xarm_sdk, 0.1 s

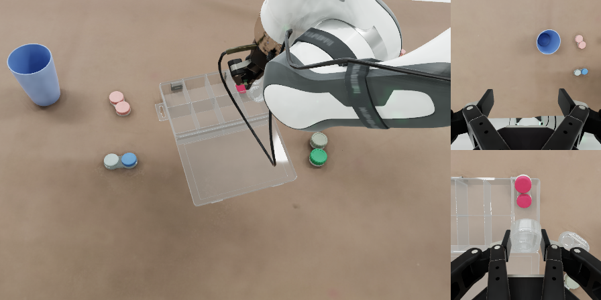R 551 -73 102, 32 11 -94, 35 -94 1, 40. L 522 417 356, -4 0 -100, -2 -100 0, 87. Camera 6 -5 711, 54 -2 -84, 4 -100 5
right.set_servo_cartesian([550.8, -73.5, 101.6, 179.6, -19.8, 20.5])
right.set_gripper_position(389)
left.set_servo_cartesian([521.7, 417.1, 356.3, -179.9, 2.2, -1.2])
left.set_gripper_position(843)

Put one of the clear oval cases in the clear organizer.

right.set_servo_cartesian([550.2, -71.5, 100.8, 180.3, -19.5, 20.2])
right.set_gripper_position(8)
left.set_gripper_position(850)
